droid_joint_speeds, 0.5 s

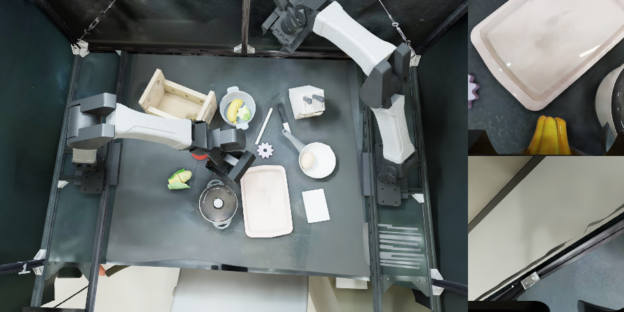R joints -46 135 129 -60 12 78, 400 -91 128, 43 12 -89, -53 -77 -36, 72. L joints 3 116 75 -25 18 35, 8 48 23, -27 -40 -88, -83 55 0, 44. Camera -185 8 983, 23 1 -97, 4 -100 0

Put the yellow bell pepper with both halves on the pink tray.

[0.00, 0.00, 0.00, 0.00, 0.00, 0.00, 0.03, 0.01, -0.33, -0.05, -0.04, 0.01, 0.00, 0.47]
